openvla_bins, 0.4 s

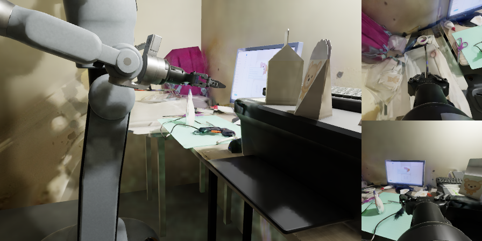R 107 -107 814, 87 14 47, 45 17 -88, 102. L -170 -182 1500, 42 83 36, 8 36 -93, 10. Camera 343, -1 -98 -22

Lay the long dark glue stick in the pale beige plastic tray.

128 128 128 128 128 128 255 101 162 165 135 99 119 0
